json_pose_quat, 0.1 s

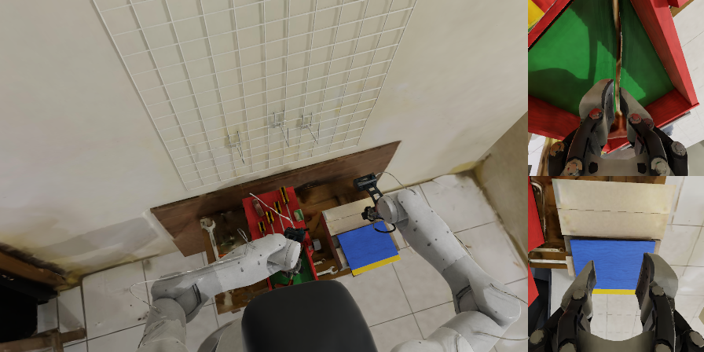R 478 -305 225, 25 9 -96, 34 -94 0, 46. L 305 -48 129, -5 -22 -97, -33 -92 22, 4. Camera 54 43 1481, 41 1 -91, 0 -100 -1
{"right": {"position": [0.478, -0.305, 0.225], "rotation": [0.021, -0.976, -0.171, -0.132], "gripper": 0.046}, "left": {"position": [0.305, -0.048, 0.129], "rotation": [0.112, 0.979, -0.167, -0.007], "gripper": 0.004}}

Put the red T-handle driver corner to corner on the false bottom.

{"right": {"rotation": [0.020, -0.976, -0.171, -0.132]}, "left": {"position": [0.303, -0.047, 0.122], "rotation": [0.113, 0.979, -0.168, 0.002], "gripper": 0.000}}
